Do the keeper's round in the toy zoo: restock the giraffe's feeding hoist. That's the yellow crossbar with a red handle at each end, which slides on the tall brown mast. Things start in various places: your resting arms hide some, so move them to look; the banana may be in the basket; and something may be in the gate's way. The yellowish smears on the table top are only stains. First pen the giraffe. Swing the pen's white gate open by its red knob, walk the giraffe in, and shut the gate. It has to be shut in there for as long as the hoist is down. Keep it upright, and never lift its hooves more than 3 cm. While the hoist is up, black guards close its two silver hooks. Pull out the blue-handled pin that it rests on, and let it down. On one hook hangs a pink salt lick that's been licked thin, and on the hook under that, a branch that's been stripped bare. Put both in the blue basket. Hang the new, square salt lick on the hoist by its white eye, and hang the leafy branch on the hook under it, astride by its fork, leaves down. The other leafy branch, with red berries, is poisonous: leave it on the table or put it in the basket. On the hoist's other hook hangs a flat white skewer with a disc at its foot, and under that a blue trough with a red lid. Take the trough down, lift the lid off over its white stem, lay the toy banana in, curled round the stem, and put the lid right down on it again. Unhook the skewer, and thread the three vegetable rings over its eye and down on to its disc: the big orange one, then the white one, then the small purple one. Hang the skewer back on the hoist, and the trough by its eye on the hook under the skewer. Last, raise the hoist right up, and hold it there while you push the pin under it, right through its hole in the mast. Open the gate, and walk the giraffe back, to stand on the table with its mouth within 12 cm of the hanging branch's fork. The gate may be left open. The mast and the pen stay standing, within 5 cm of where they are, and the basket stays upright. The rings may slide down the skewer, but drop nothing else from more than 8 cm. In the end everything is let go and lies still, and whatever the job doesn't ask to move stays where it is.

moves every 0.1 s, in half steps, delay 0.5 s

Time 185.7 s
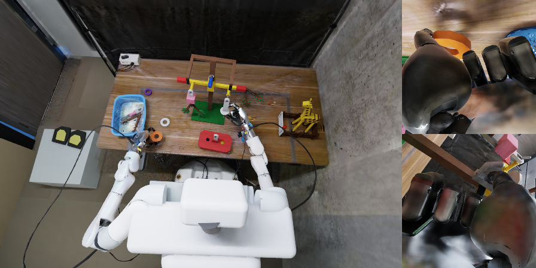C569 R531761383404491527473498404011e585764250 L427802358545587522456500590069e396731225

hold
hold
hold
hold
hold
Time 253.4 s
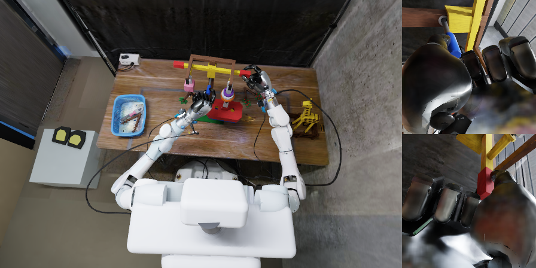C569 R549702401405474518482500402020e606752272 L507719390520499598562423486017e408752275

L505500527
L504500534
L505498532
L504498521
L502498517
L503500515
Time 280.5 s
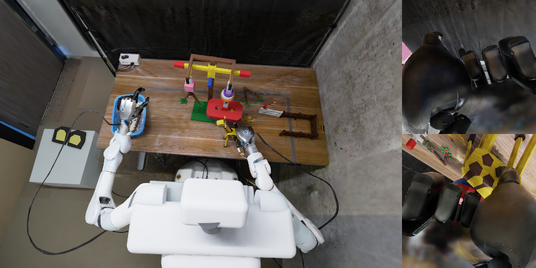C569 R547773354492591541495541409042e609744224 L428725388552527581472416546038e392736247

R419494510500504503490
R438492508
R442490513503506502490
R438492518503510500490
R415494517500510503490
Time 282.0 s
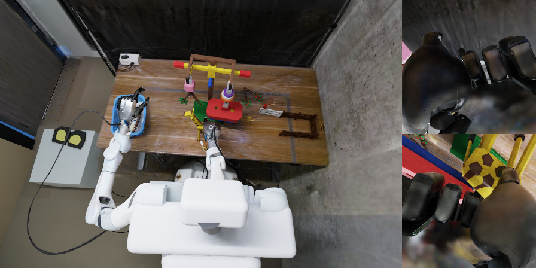C569 R506774363498591542481541411042e563766241 L428725388552527581472416546038e392736247

R492492517502506501490
R492492519503506500490
R493492512e491500521 Le500500500
R494492511
R493492512501502498490
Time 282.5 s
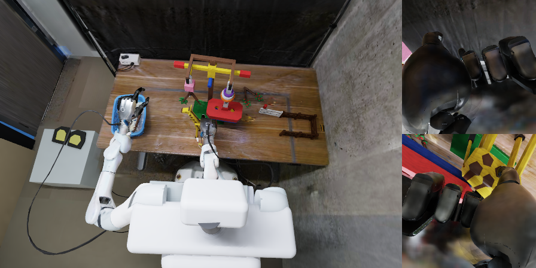C569 R502774367500591542476541412042e557766247 L428725388552527581472416546038e392736247

R495500509
R498504506
R499506504
R499506502
R498506499
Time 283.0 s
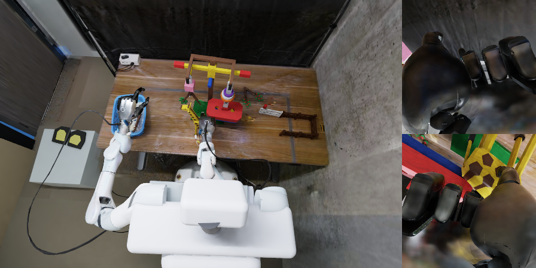C569 R501774370501590543473541413042e555766251 L428725388552527581472416546038e392736247

R500504497
R500504497
R500504497
R500504497
R500504497
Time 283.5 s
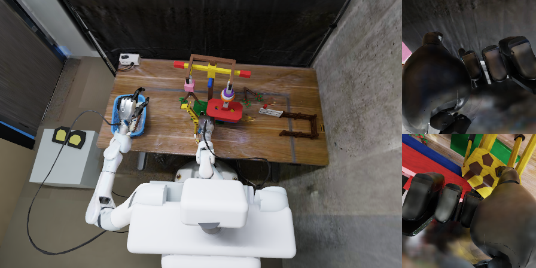C569 R501774372502590543472542414042e554766253 L428725388552527581472416546038e392736247

R500504497
R500504497
R498504499
R498504499
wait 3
R498502499500502500526
R498502499500502500526
R500502497500500500522
R500496500
R500494500
R500492500
R500492500
R500476500
R500476500e505500514 Le500500500
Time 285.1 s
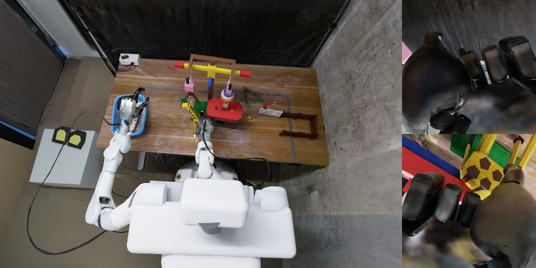C569 R501776371503590543472542414061e553766252 L428725388552527581472416546038e392736247

R500464503
R503440505
R506416505
R528414499
R552422492
R573430488
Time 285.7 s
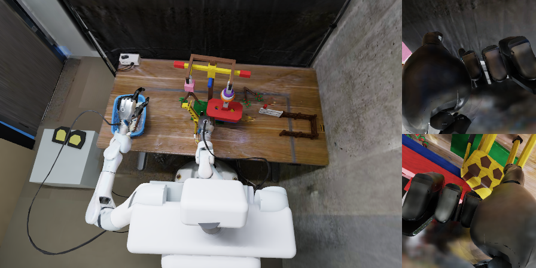C569 R501774371502591542472541413061e554766253 L428725388552527581472416546038e392736247

R580434486
R553458491e517502485
R522480497e500500484
R504498498
R503496500
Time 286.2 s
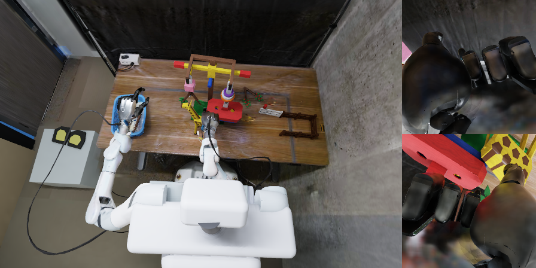C569 R507759369502591542472541413061e555766256 L428725388552527581472416546038e392736247

R502494501
R502492501
R502492501
R502492501
R502492501
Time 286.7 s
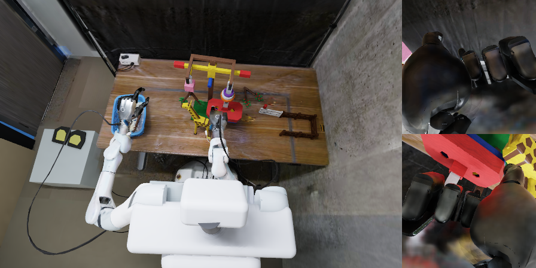C569 R515753367502590543472542413061e559767254 L428725388552527581472416546038e392736247

R502492501
R502494501
R502496501
hold
hold
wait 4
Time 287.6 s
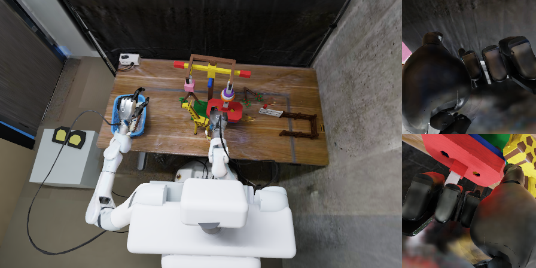C569 R515753367502590543472542414061e559767254 L428725388552527581472416546038e392736247

hold
hold
hold
hold
hold
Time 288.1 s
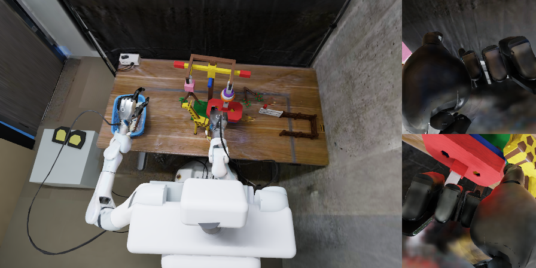C569 R515753368502590543472542414061e559767254 L428725388552527581472416546038e392736247

hold
hold
hold
hold
hold
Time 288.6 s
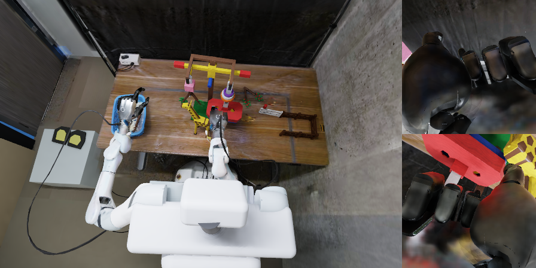C569 R515753368502590543472542414061e559767254 L428725388552527581472416546038e392736247

done
